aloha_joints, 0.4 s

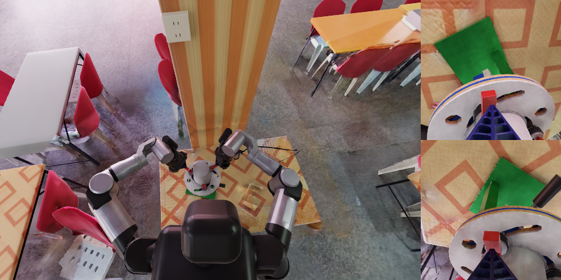R joints -81 -44 55 -81 -88 84 34, 436 -49 294, 4 22 -97, -94 -32 -11, 0. L joints -90 66 -81 -94 104 64 -13, 428 134 282, 10 -23 -97, 81 -55 22, 0. Camera 37 -32 1314, 48 2 -88, 0 -100 -2
[-1.579, 1.152, -1.416, -1.644, 1.808, 1.112, -0.224, 0.00, -1.421, -0.767, 0.954, -1.418, -1.544, 1.460, 0.599, 0.00]

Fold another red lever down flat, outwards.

[-1.579, 1.152, -1.417, -1.644, 1.808, 1.112, -0.224, 0.00, -1.409, -0.771, 0.961, -1.418, -1.533, 1.451, 0.594, 0.00]
